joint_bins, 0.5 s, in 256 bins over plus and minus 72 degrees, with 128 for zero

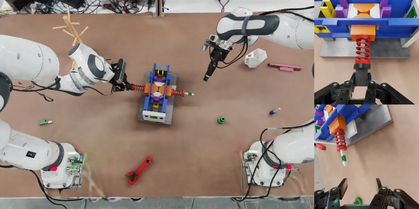R joints 6 17 16 -121 27 112 -58, 394 -244 145, -51 32 -80, 73 -32 -60, 59. L joints -17 8 -21 -144 -63 154 118, 362 187 103, -7 -51 -86, -99 14 0, 24. Camera -86 22 1039, 34 0 -94, -1 -100 0

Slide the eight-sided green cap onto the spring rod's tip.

145 102 132 97 94 133 182 179 128 128 128 128 128 128 128 1
